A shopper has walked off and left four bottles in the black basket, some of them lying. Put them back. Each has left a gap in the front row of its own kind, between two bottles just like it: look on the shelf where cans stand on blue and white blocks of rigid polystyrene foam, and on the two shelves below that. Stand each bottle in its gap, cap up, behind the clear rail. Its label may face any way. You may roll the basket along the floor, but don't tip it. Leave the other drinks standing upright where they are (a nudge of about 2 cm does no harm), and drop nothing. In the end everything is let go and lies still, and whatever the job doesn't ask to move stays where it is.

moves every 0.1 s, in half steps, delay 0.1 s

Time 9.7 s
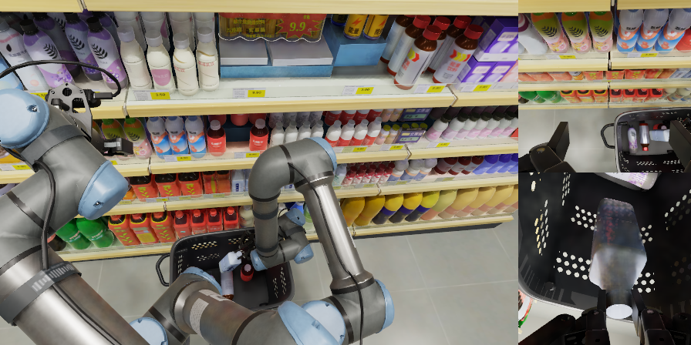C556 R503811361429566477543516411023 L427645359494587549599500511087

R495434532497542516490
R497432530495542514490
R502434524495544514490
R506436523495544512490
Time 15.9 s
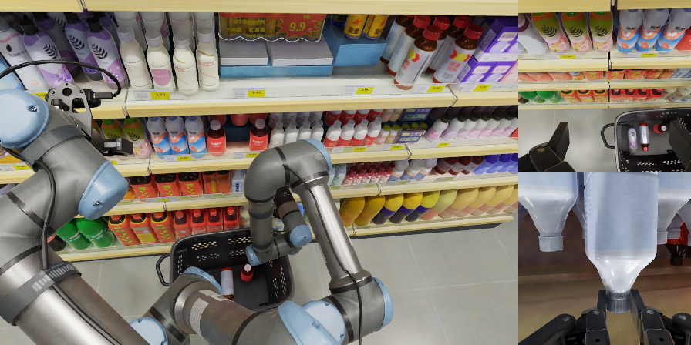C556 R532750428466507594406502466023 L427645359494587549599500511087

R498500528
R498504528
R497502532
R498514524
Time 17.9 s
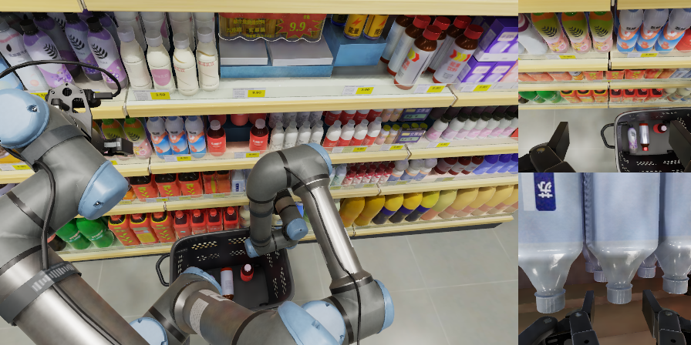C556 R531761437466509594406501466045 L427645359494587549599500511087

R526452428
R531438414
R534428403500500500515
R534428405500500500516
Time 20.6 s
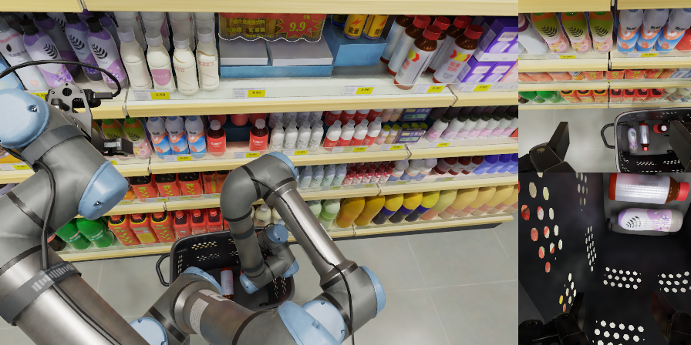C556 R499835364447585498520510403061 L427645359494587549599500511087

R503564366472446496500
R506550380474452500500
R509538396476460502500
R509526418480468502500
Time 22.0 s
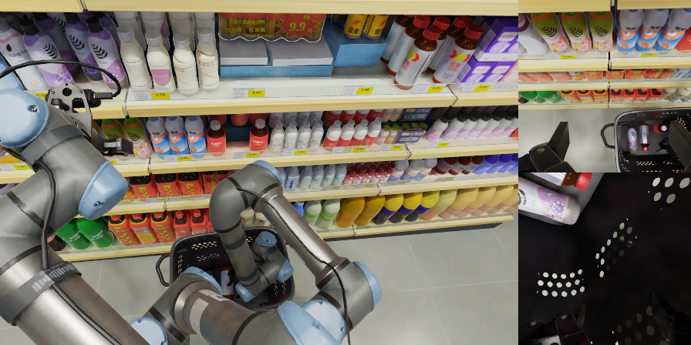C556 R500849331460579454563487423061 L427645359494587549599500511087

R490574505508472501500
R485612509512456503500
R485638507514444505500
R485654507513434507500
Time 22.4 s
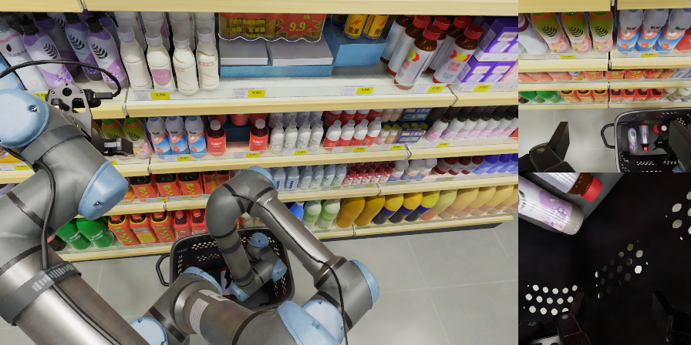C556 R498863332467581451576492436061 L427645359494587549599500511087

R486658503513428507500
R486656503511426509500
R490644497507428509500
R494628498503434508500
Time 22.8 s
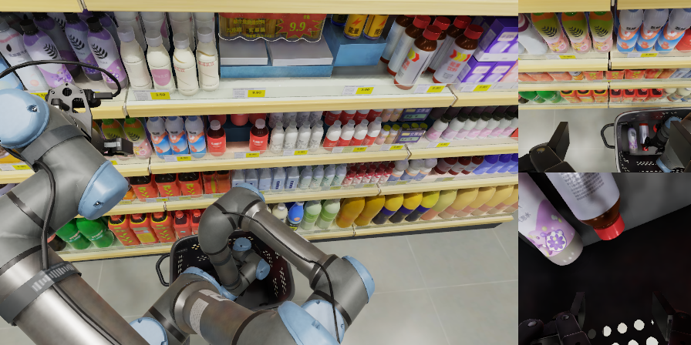C556 R496891333486584447597500474061 L427645359494587549599500511087

R496606496501442506500
R498580496501454506500
R500550496502470504500
R502522498500486502500
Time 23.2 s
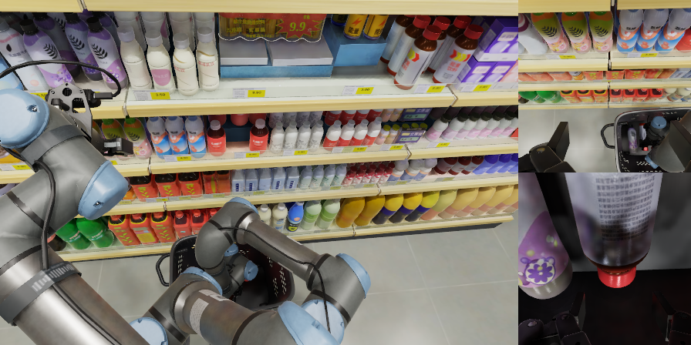C556 R495909333500584446600505508061 L427645359494587549599500511087

R502506498
hold
hold
hold
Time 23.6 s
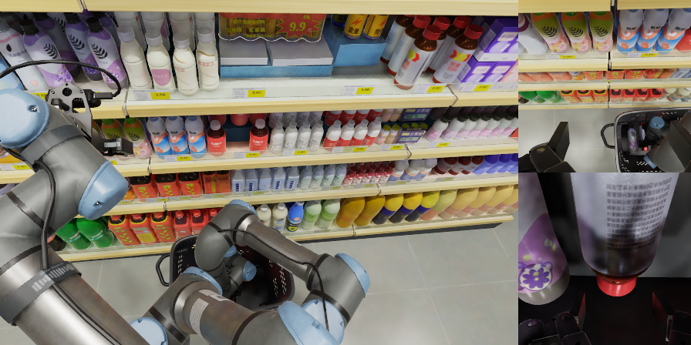C556 R495911333502584446599505512061 L427645359494587549599500511087

R500512498
R500524496500502498500
R498534496
R499532494
R498532496500500498500
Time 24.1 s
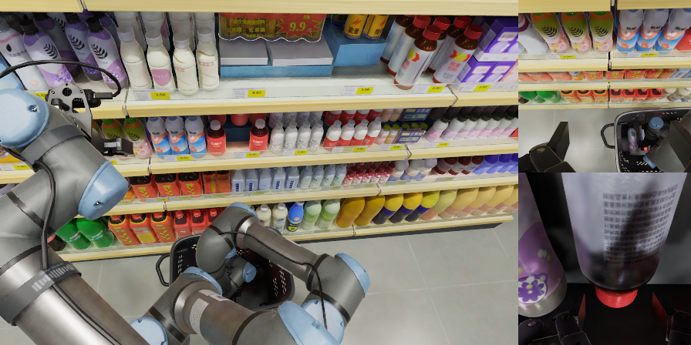C556 R495915332502584446599505511061 L427645359494587549599500511087

R498522496
R498520498
R500518498
R500516498502500498460
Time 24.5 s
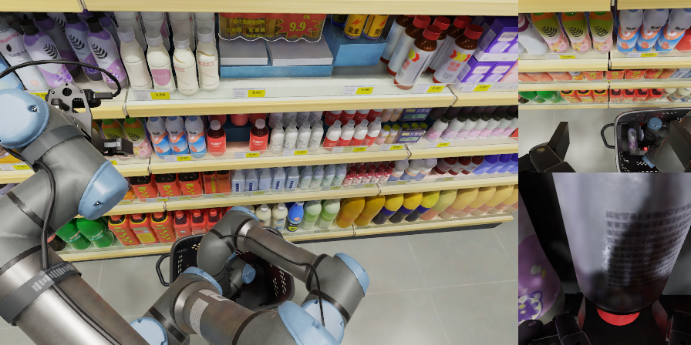C556 R494919332503584446599504511061 L427645359494587549599500511087

R502506498502500498460
R500500500500500500460
R500500502500500500460
R498500502500500500460
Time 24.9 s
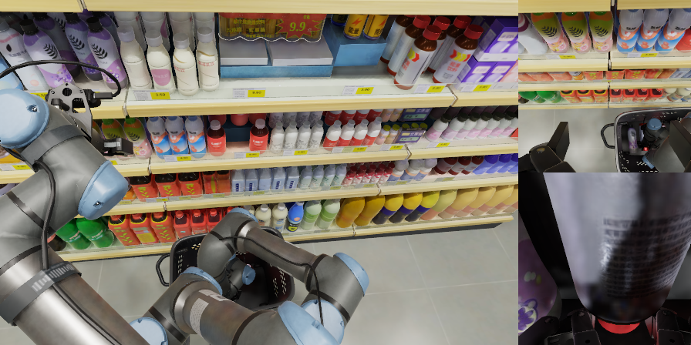C556 R495920331503584446599503511042 L427645359494587549599500511087

R500500502500500500460
R500500500500498500460
hold
hold
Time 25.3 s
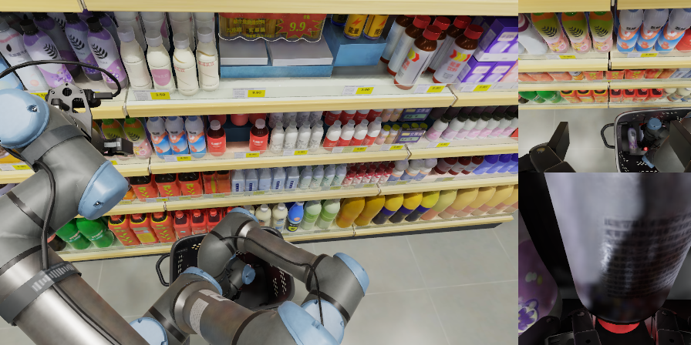C556 R495921331503584446599503511042 L427645359494587549599500511087

hold
hold
R501452492496508502490
R501406484492514501490
R503366482488524503490
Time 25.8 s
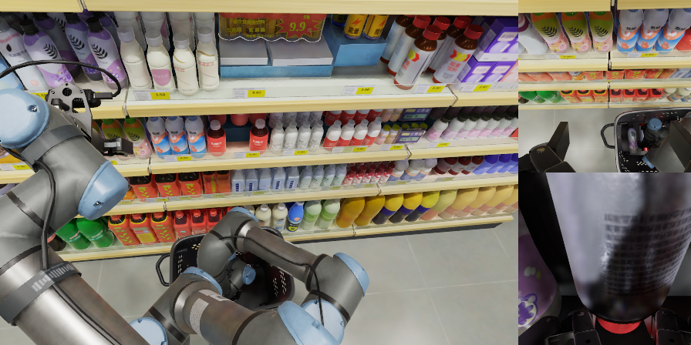C556 R495917330502584445600504509042 L427645359494587549599500511087

R503366492488526503490
R512366499488530505490
R514368505490530505490
R517368513490534505490
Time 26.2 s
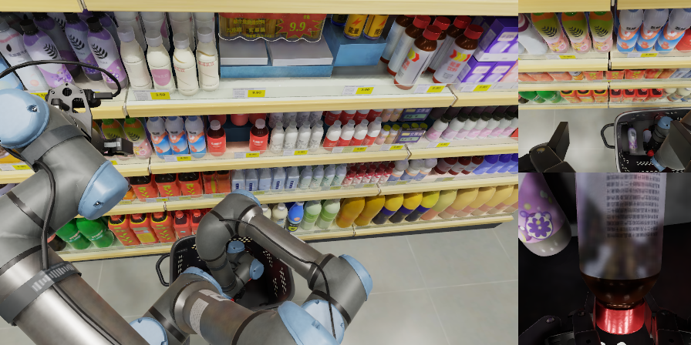C556 R497893328491579439600505493041 L427645359494587549599500511087

R518368520492536505490
R520370528492538505490
R519372532492538505490
R519374542492540503490
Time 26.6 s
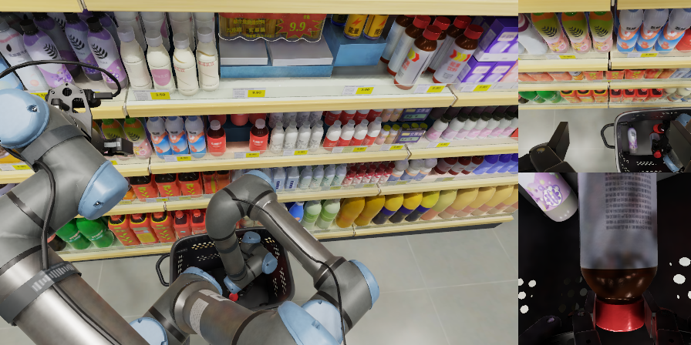C556 R501870331475575438595507470041 L427645359494587549599500511087

R520374548494540503490
R522378554494540501490
R523380558494540499490
R525382560494540499490
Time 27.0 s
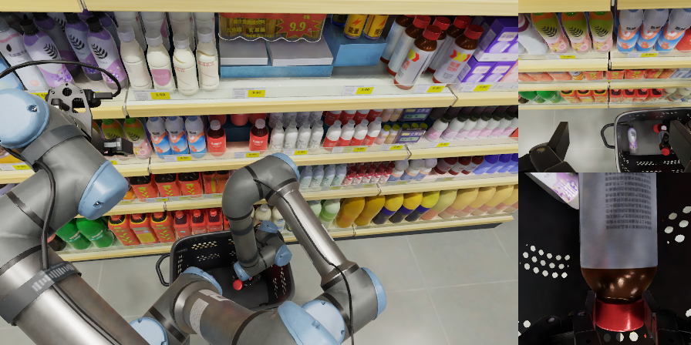C556 R505848339460572443585506448041 L427645359494587549599500511087

R527382562494540498490
R531384563494538499490
R535384563492538499490
R541384560494538503490
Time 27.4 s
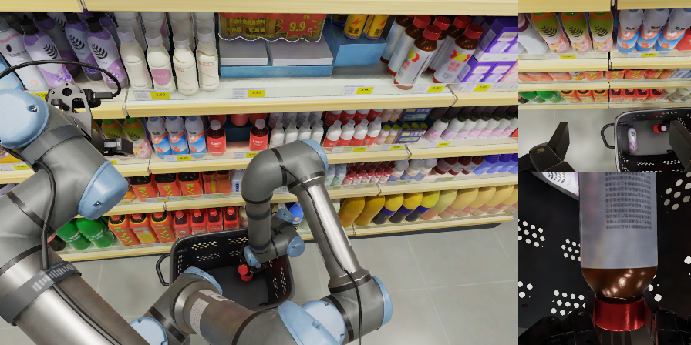C556 R511827349448570451570503429041 L427645359494587549599500511087

R543384558494538503490
R550386552493536507490
R554386551493536509490
R558386545495536514490
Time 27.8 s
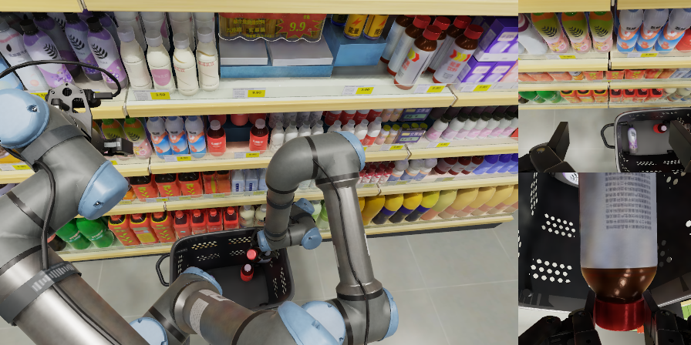C556 R519807359436566462552501414041 L427645359494587549599500511087

R561386543497534516490
R563388541500534518490
R565388542502534520490
R567390540502536518490
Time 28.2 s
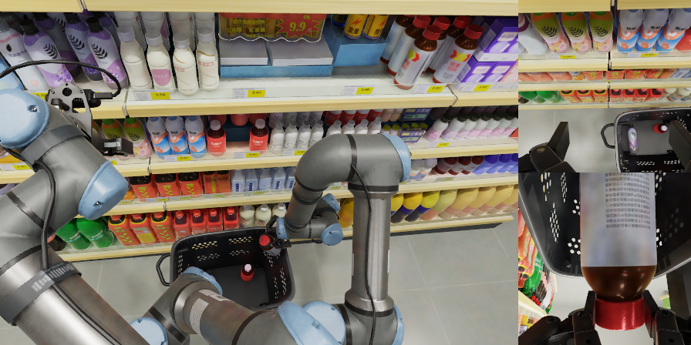C556 R530787366423559476532503405041 L427645359494587549599500511087

R569388542502534518490
R569390540505534514490
R569388542505534512490
R569390540505536510490
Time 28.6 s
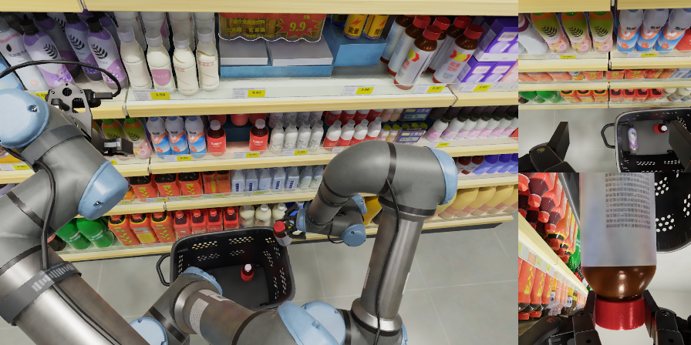C556 R542768373414551494511507401041 L427645359494587549599500511087

R569388542503536508490
R565388540501536506490
R563384541500534504490
R559384541498536502490
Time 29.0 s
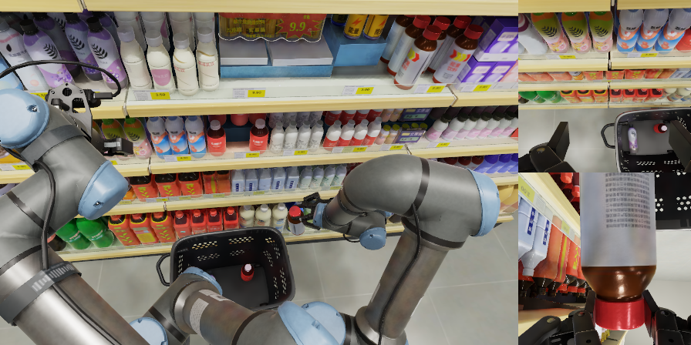C556 R554748380413547514488508401041 L427645359494587549599500511087

R559382541498536502490
R555380539498538500490
R553378537498536500490
R551376534500538500490
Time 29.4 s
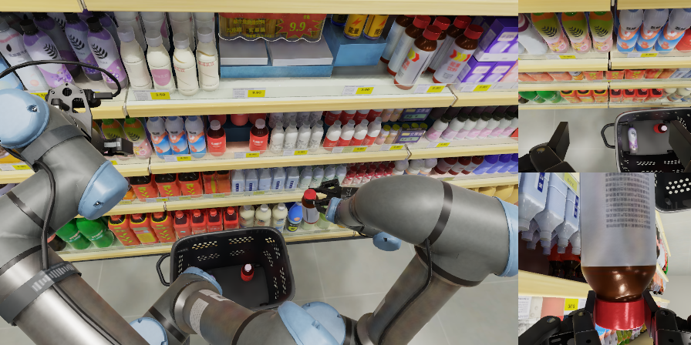C556 R565727387418547533466506406041 L427645359494587549599500511087

R551378534502538500490
R553376533506540501490
R554378531508540499490
R556376529514540499490
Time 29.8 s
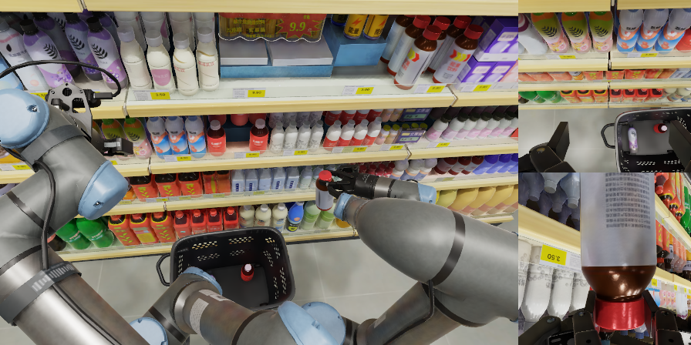C556 R574706393428546552445507417041 L427645359494587549599500511087

R558378527518540500490
R560378523524540502490
R562380521526538502490
R565382515530536503490
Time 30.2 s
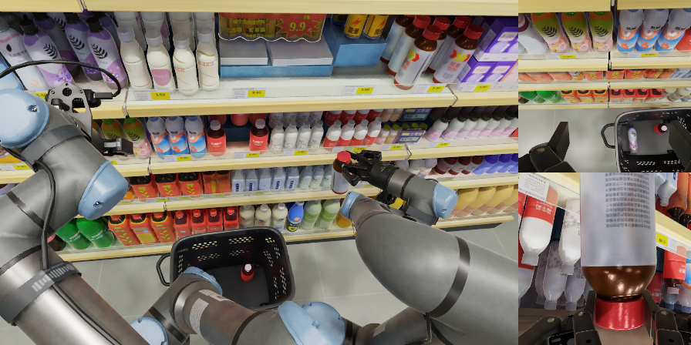C556 R584685398444539573426516435041 L427645359494587549599500511087

R565382513530534501490
R568382508532534503490
R568380506532532503490
R572382502532532505490
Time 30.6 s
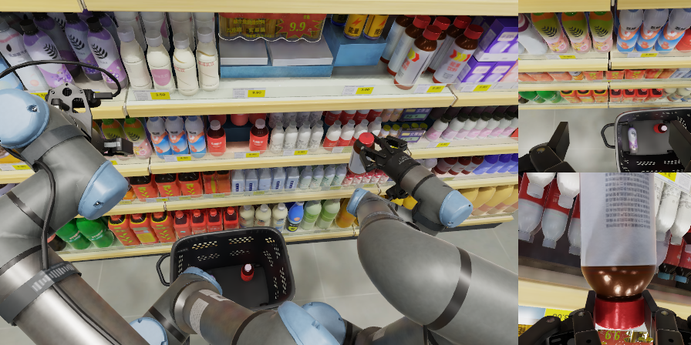C556 R596664400461523589414525456041 L427645359494587549599500511087

R574382500530530505490
R578382503525528508490
R580384503523524510490
R583390511515522513490
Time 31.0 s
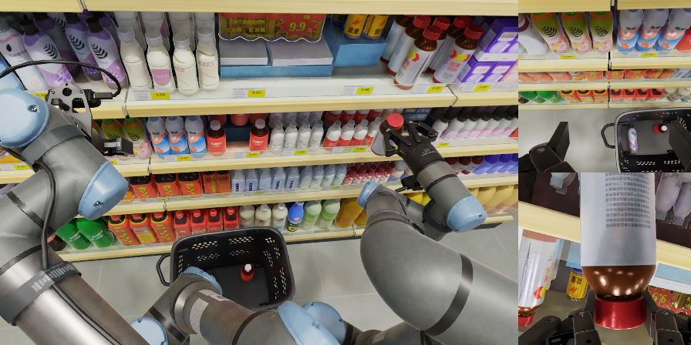C556 R609644401477506597407527477041 L427645359494587549599500511087

R585394515509522513490
R588402527497520516490
R588400529493518517490
R589404538484514519490
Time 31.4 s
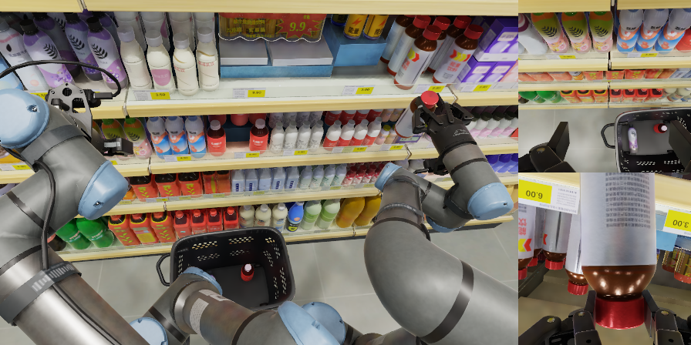C556 R625626405490501600402519490041 L427645359494587549599500511087

R587406539482512519490
R584408547478510518490
R582410551478508518490
R579416565477506516490
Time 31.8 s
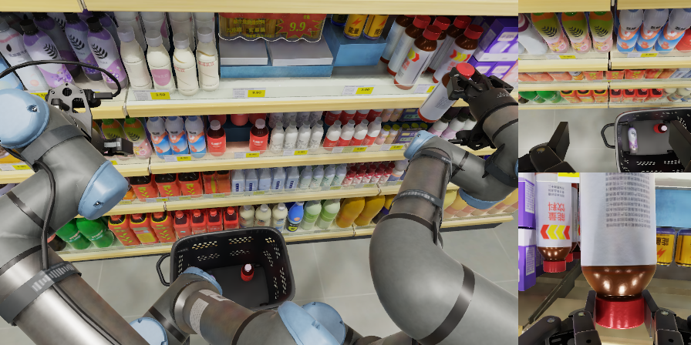C556 R640610413497512599400506496040 L427645359494587549599500511087

R576420571479502514490
R546448548487500507490
R520478520496500504490
hold
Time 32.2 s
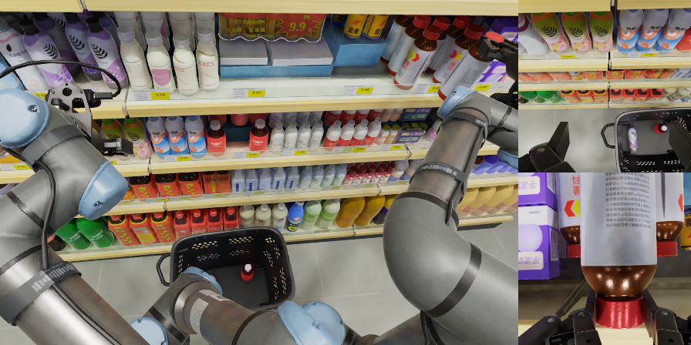C556 R652598423497523597400498497040 L427645359494587549599500511087

R498494498
R498494498
R498494498
R498494498
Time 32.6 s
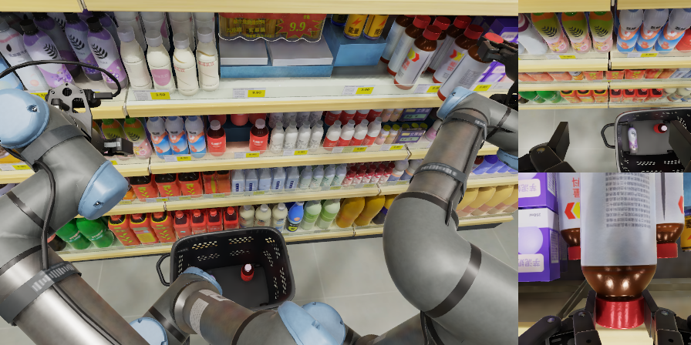C556 R652598423497523597400498498040 L427645359494587549599500511087

R498496500
hold
hold
hold
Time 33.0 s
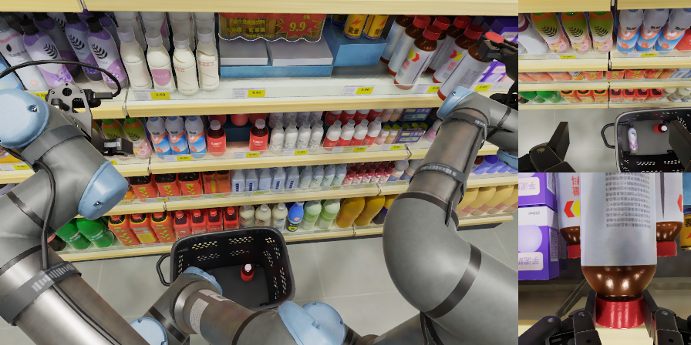C556 R651598423497523597400498497040 L427645359494587549599500511087

hold
R499500508508504501490
R499500516516510501490
R498504522520514502490
R500508524520514502490
R498508528512508501490
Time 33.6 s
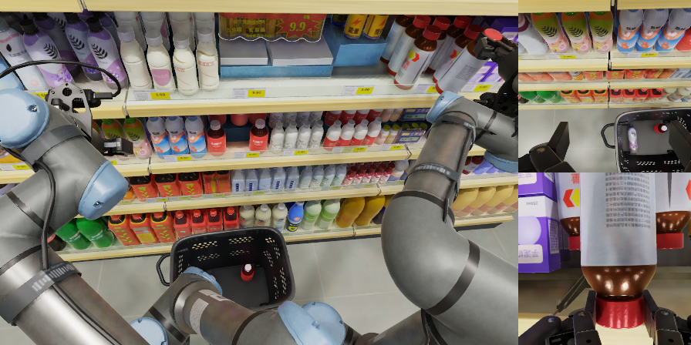C556 R651597425503513599400498503040 L427645359494587549599500511087

R497508532506504502490
R497506536
R499506536
R497504532
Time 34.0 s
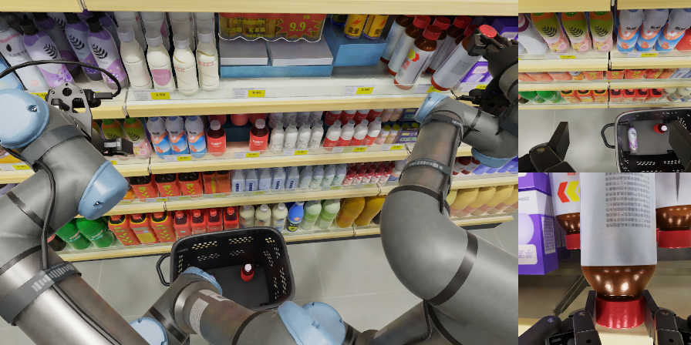C556 R650597431506509599400497506040 L427645359494587549599500511087

R497506532
R497504532
R499506536
R499506536
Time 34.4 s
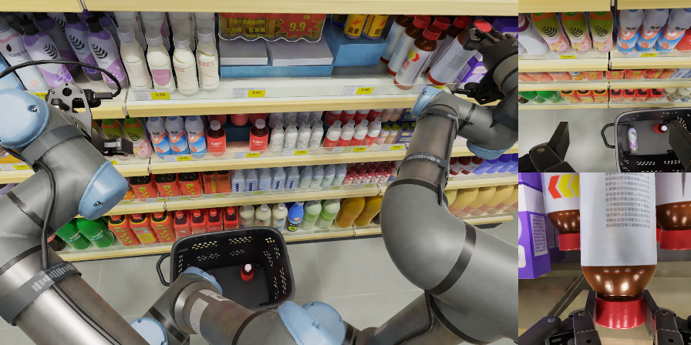C556 R650597436506509599400497506040 L427645359494587549599500511087

R497506534
R497506532
R497508532
R499510534
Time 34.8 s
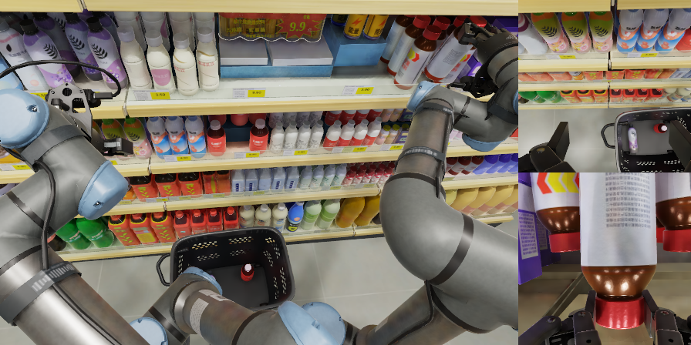C556 R649597442506509599400497506040 L427645359494587549599500511087

R497516530494500499490
R500524526490500499490
R498530524486500499490
R500530526486500499490
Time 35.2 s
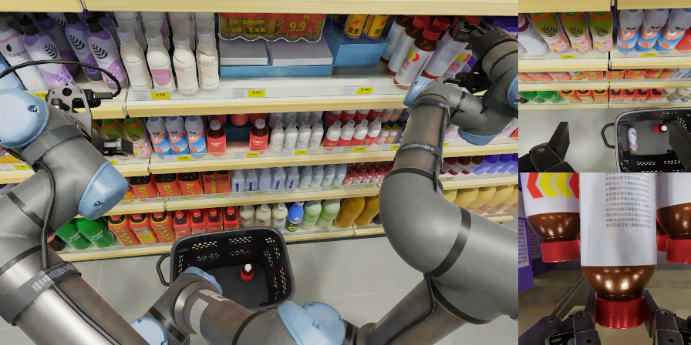C556 R649600447506513599400497506040 L427645359494587549599500511087

R498526524488500499490
R500530518490500497490
R499532514490500499490
R499538514490500499490
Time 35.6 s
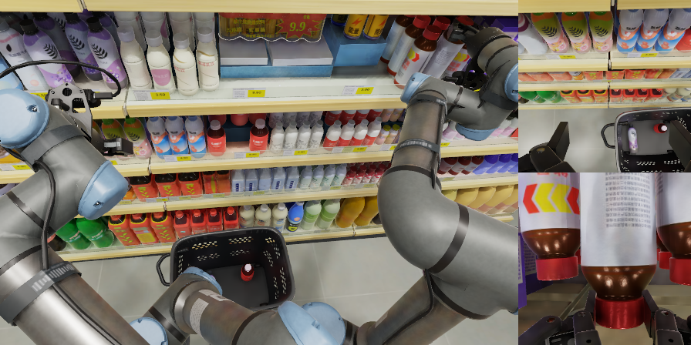C556 R648604450506519598400499506040 L427645359494587549599500511087

R499540516490500499490
R501536514492500499490
R501526508
R502514504
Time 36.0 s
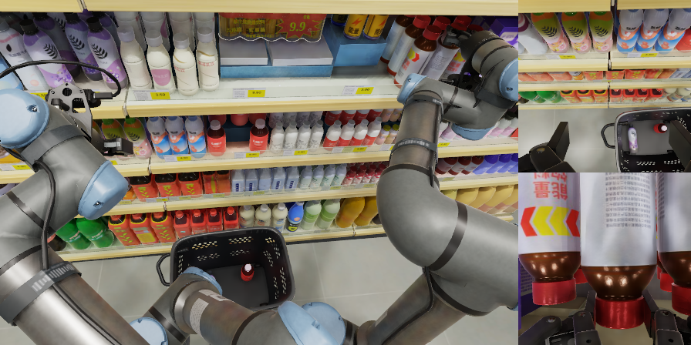C556 R648609452506524597400500506040 L427645359494587549599500511087

R500506502500500500522
R500504502500500500522
R500504502500500500522
R502506502498500500516
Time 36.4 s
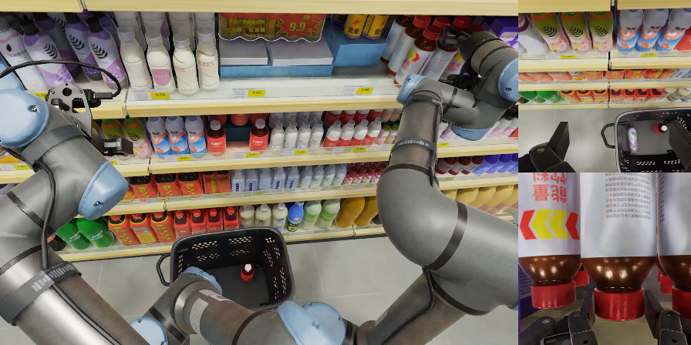C556 R648610452506524597400500506053 L427645359494587549599500511087

R500492480
R499478460
R496454423
R496438405
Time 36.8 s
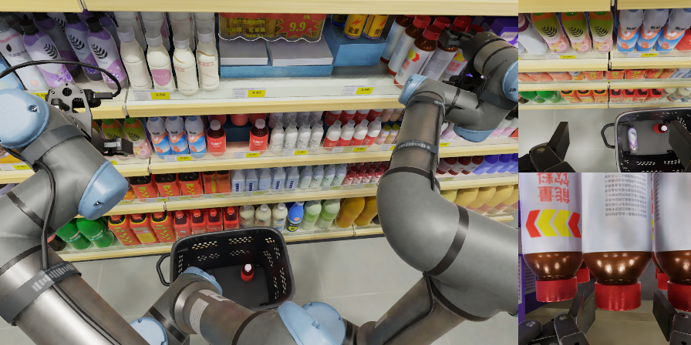C556 R648608448506525597400500506062 L427645359494587549599500511087

R493430391
R493428393
R496454429
R499478468
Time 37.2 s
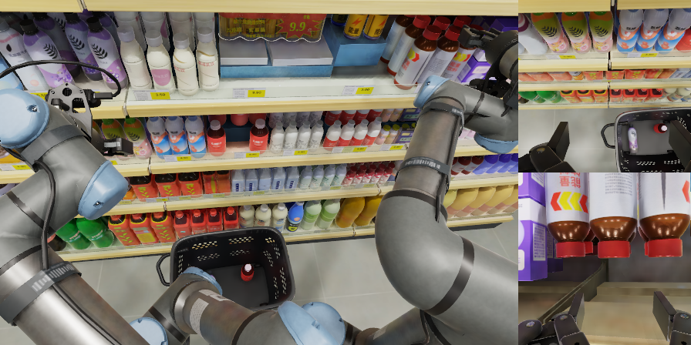C556 R647596431506525597400500506062 L427645359494587549599500511087

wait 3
L500506504500502500500
L497526518496508500500
L495558540492520497500
L495596560488530495500
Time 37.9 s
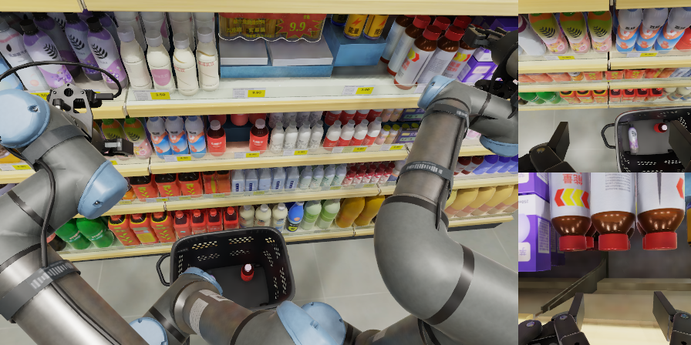C556 R647595429506525597400500506062 L427647361496588548600500508087

L504630575484540495500
L519662582482548495500
L539692584479556492500
L564720576479562492500
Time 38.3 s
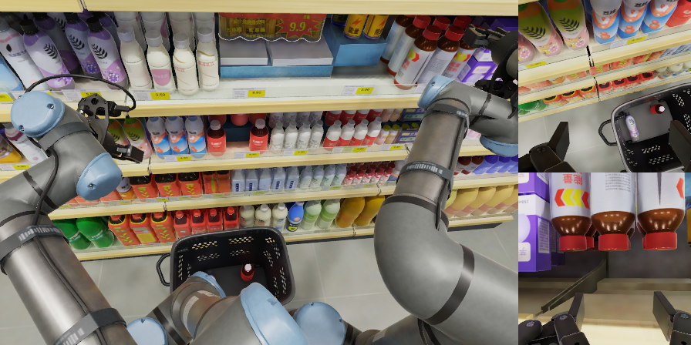C556 R647595429506525597400500506062 L429671374510592539598496483087

L593742562477568490500
L619756536477570490500
L640762506477572488500
L655760469477572488500
